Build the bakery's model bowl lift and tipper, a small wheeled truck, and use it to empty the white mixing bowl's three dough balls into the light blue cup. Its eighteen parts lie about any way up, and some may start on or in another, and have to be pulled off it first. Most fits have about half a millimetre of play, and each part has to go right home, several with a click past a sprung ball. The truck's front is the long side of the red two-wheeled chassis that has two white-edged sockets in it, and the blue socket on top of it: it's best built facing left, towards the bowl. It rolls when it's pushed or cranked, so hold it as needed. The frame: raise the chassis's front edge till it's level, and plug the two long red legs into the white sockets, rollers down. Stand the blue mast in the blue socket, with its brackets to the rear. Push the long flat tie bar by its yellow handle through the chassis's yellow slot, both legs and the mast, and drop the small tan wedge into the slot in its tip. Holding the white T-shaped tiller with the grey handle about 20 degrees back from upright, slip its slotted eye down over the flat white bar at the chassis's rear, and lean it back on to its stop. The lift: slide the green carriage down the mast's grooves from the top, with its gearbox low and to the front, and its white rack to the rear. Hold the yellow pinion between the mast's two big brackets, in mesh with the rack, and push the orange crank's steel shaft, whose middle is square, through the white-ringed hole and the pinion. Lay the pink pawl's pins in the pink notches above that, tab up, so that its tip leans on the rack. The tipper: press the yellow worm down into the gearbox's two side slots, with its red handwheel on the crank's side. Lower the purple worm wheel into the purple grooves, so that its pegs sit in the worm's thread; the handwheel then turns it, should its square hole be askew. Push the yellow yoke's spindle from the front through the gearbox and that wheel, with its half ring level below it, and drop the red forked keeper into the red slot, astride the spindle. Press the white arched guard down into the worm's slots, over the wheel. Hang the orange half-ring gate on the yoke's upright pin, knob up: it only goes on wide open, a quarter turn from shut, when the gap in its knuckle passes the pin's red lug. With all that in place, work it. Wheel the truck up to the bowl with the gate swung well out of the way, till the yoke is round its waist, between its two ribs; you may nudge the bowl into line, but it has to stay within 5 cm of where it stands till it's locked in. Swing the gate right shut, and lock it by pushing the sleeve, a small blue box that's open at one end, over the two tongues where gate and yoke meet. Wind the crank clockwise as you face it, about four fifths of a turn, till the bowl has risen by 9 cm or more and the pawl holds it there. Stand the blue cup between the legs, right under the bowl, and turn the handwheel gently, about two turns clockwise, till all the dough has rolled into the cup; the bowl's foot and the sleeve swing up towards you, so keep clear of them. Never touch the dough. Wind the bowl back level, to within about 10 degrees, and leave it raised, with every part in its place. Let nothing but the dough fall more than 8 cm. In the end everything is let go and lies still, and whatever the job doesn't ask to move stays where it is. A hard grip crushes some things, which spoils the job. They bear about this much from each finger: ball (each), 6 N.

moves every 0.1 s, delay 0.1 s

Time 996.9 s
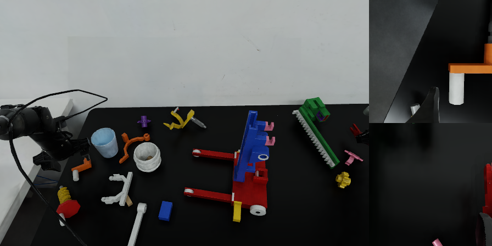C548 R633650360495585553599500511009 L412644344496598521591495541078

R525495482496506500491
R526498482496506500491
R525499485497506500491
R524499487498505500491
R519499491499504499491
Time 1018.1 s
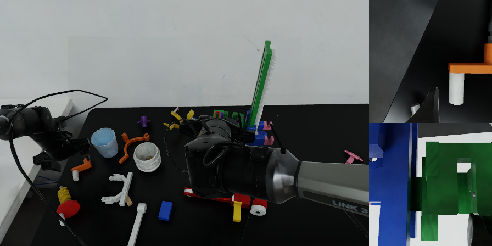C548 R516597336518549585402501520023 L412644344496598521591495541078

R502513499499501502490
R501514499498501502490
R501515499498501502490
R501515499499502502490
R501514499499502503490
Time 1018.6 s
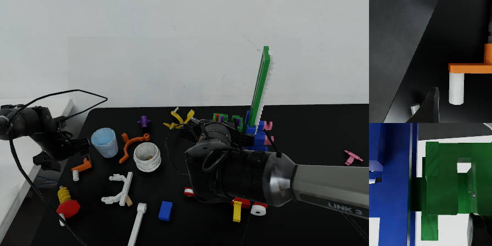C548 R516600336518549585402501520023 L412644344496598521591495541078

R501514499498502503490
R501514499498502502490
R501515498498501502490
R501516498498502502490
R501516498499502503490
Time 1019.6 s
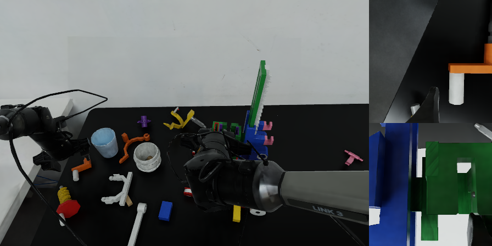C548 R516606336518549585402501520023 L412644344496598521591495541078

R501516498498501503490
R501513499498502502490
R501510499499502503490
R501508499499502503490
R502506499499502503490
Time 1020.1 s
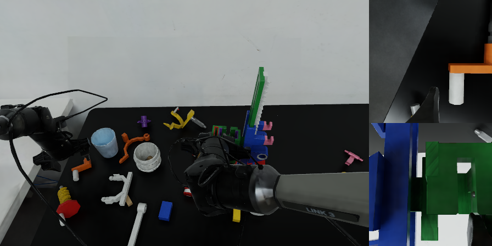C548 R516610335517549585402501519023 L412644344496598521591495541078

R501505499499502502490
R501505499499502502490
R501504499499502502490
R501503499
R501503499
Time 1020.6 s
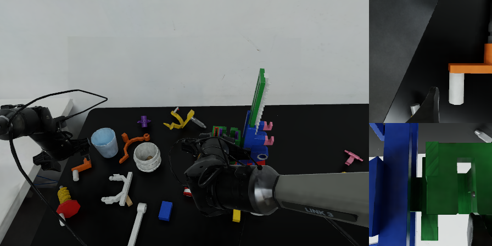C548 R516610335518549585402501520023 L412644344496598521591495541078

R501503499
R500503499
R500502499
R500502499
R500502499
R500502499
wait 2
R500504499
R500507499
R500510499
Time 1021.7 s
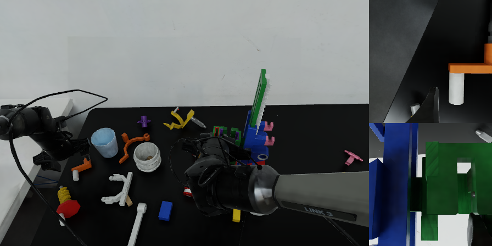C548 R516610336518549585402500521023 L412644344496598521591495541078

R500512499
R501512499
R501509499
R500509499
R500509499
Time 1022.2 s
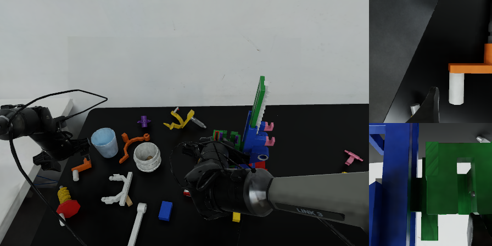C548 R517614335519550585402500522023 L412644344496598521591495541078

R500510499
R500510499
R500510499
R500508499
R500507499
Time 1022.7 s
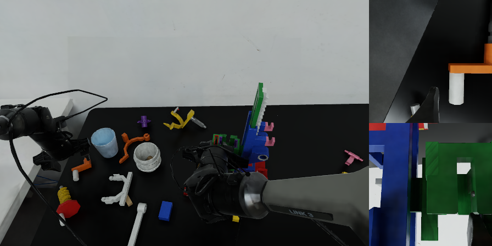C548 R517618335519550585402500522023 L412644344496598521591495541078

R499508499
R499509499
R500509499
R500509499
R500507499
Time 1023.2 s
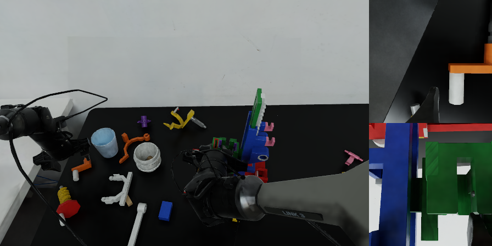C548 R517622335519550585402500522023 L412644344496598521591495541078

R500507499499499501490
R500507499
R500509499
R500510499
R500511499
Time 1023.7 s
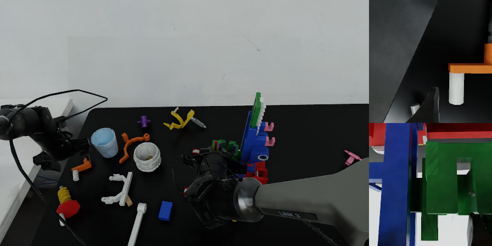C548 R517624335518550584402499521023 L412644344496598521591495541078

R500509499
R500508499
R500509498
R500509498
R500510499
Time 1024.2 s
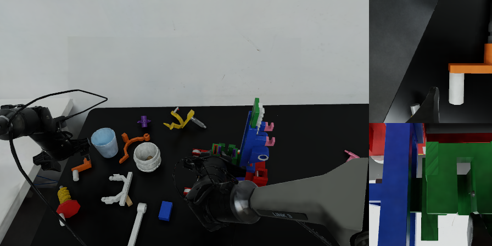C548 R517628335518551584402500521023 L412644344496598521591495541078

R500509499
R500508498
R500507498
R500507498
R500508499
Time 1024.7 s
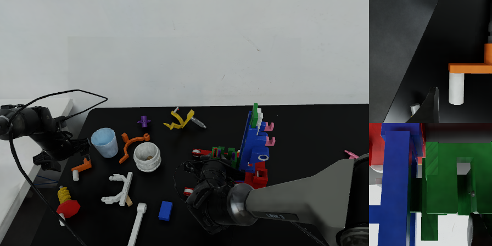C548 R517632335518551584402500521023 L412644344496598521591495541078

R500509499
R500509498
R500507498
R500506499
R500507499
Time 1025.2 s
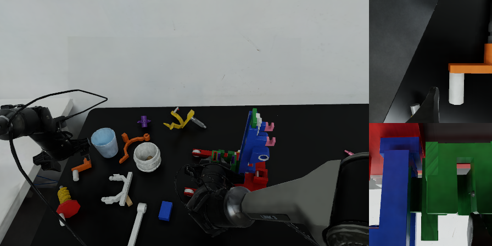C548 R517636335518551584402500521023 L412644344496598521591495541078

R500508498
R499508498
R499508499
R499509499
R499511498
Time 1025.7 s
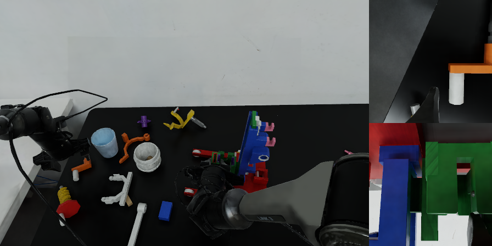C548 R517637335518550585402500521023 L412644344496598521591495541078

R500513498499500501490
R500515497498500501490
R500516497497501502490
R499516497497500502490
R499516497497500502490
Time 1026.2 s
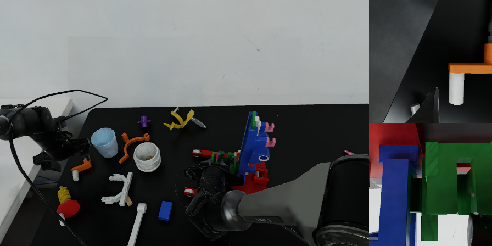C548 R517637335518549585402500521023 L412644344496598521591495541078

R499515497497500502490
R499516496497500502490
R499513497498500501490
R499510499
R499509499499500500490
R500507500
R500504501500499499490
R500504501
R499504500
R499505500
R499505500
R499505500
R499505500
R499505500
R499505500
R499505500
R499501501500499499519
R500497501501500499519
R500497501501499499515
R501493502502498497500
R499488495502497496500
R497483486502497495500
